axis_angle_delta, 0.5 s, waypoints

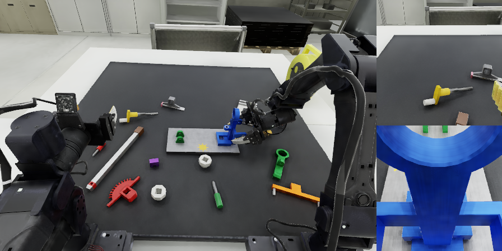R 361 -127 52, -2 88 -48, 100 2 0, 80. L 245 273 213, 100 -1 -4, -1 -100 1, 88. Camera -155 38 522, 76 -1 -65, 2 -100 4

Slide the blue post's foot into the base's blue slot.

right position: -0.1 1.5 0.0; rotation: -0.66 -0.62 0.41 1.3; gripper: 3.9
left position: 0.0 0.0 0.0
